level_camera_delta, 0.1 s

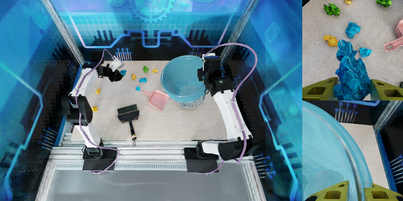R 294 617 534, 24 56 79, 96 -25 -11, 9. L -204 752 622, 53 73 42, 62 1 -79, 29. Camera 967, 0 87 50, 100 1 0

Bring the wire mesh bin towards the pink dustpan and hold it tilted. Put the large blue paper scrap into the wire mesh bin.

R478460484515497492491 L521455474506500497496
